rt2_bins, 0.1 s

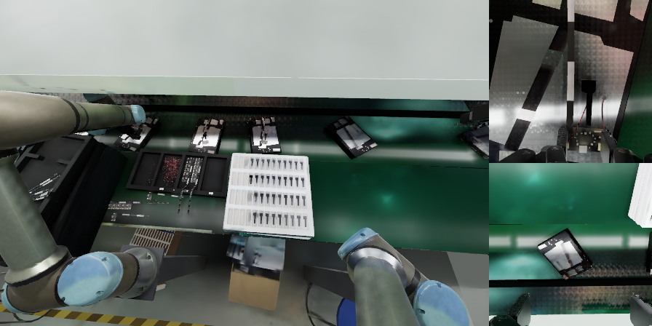R 373 -469 543, 46 0 -89, 0 100 1, 88. L 620 681 31, 0 0 -100, -10 -99 0, 33. Camera 80 5 886, 43 7 -90, 7 -100 -4

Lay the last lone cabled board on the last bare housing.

0 128 128 128 128 128 128 0 128 128 128 129 128 128 189
